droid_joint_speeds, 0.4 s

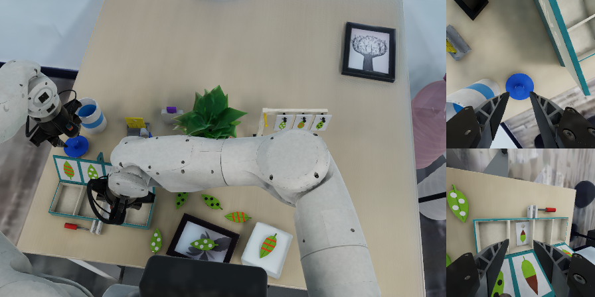R joints -4 -103 -21 -76 2 -1 49, 285 267 76, -3 34 -94, 1 94 34, 43. L joints -7 -30 36 -67 -2 -24 -59, 442 443 64, 0 0 -100, -87 50 0, 37. Camera 20 -25 988, 43 6 -90, 13 -99 0

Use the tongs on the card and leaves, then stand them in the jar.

[0.01, 0.18, 0.04, -0.24, -0.09, 0.07, 0.02, 0.47, 0.00, 0.00, 0.00, 0.00, 0.00, 0.00, 0.00, 0.53]
